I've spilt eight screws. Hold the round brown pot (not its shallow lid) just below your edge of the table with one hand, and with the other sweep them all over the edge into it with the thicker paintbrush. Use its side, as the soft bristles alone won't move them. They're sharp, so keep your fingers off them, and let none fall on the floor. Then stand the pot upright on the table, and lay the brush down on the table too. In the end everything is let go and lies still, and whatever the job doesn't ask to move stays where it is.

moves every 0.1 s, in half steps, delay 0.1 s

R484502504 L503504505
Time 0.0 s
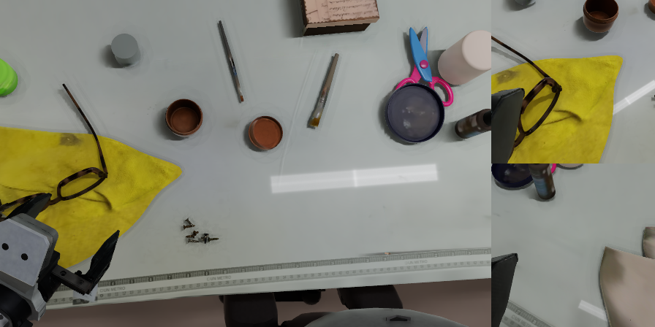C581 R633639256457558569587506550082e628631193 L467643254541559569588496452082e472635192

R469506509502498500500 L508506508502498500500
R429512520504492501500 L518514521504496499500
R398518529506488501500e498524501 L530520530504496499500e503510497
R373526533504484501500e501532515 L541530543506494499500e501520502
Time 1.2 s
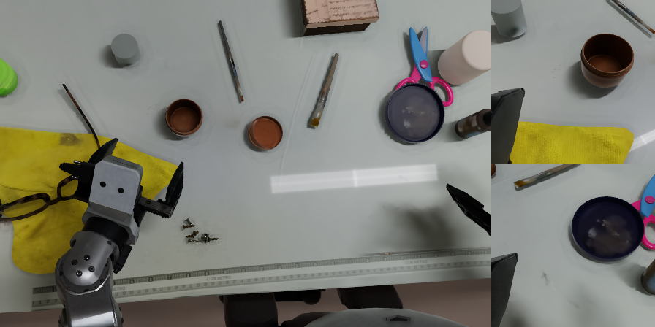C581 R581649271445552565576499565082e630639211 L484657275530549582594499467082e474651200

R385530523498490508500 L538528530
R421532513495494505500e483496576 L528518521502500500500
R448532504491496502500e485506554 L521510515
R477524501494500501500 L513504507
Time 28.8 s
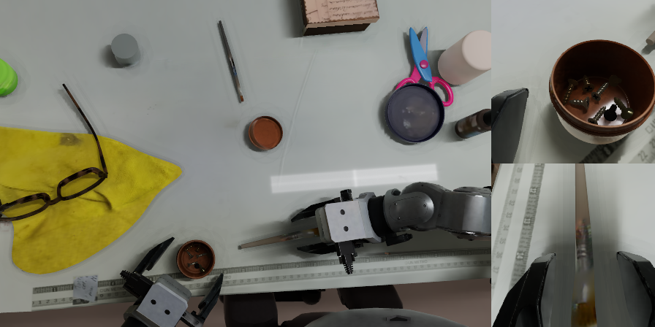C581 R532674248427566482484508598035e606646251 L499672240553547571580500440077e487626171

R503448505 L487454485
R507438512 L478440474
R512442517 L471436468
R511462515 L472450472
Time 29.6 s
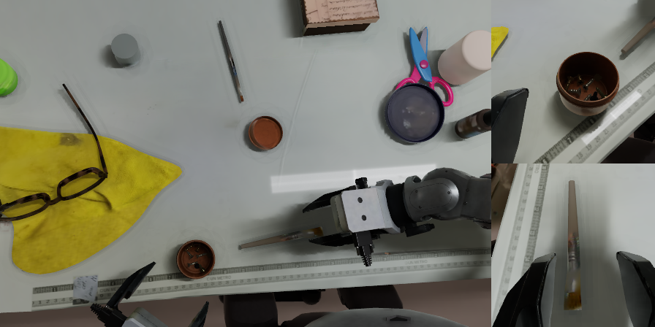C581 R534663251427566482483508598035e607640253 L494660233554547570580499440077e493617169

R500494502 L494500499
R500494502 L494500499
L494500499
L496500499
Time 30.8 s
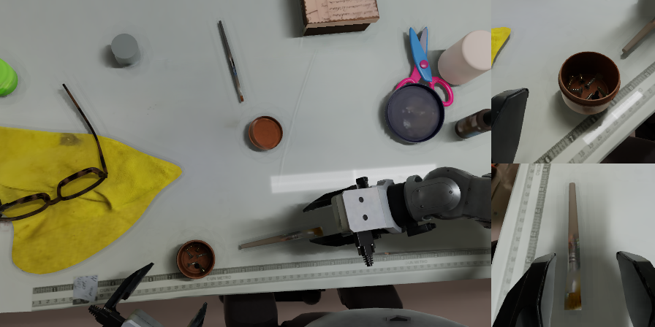C581 R534662251427566482483508598035e607639253 L493659233553547570580500440077e493617169

hold
hold
hold
hold
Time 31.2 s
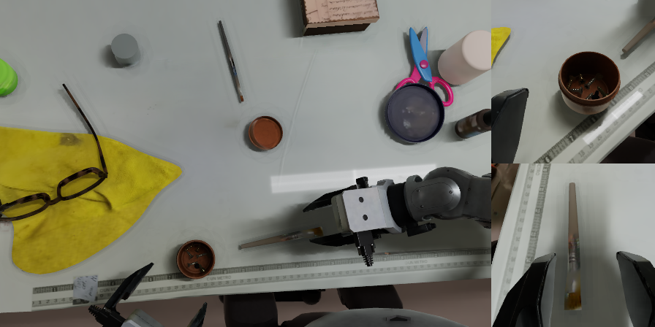C581 R534662251427566482483508598035e607639253 L493659233553547570580500440077e493617169

done
